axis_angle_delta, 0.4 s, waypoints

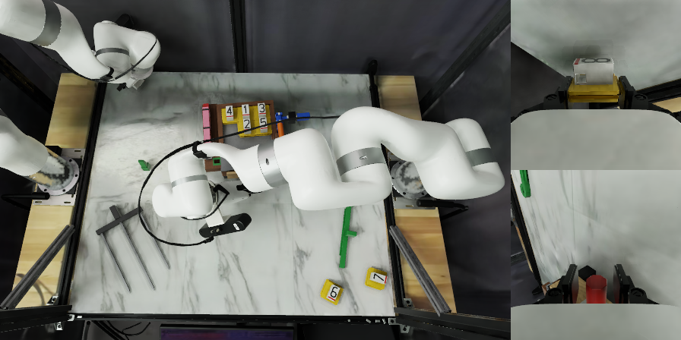R -48 -51 61, 29 -68 -68, -6 69 -72, 37. L 336 352 39, 31 46 -83, -83 56 0, 51. Camera -317 -66 991, 33 1 -94, 1 -100 0

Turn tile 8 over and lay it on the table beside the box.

right position: -2.2 1.9 4.4; rotation: 0.04 -0.39 0.92 18.0; gripper: 3.8
left position: -5.4 -4.2 5.8; rotation: -0.08 0.60 -0.80 16.9; gripper: 1.1
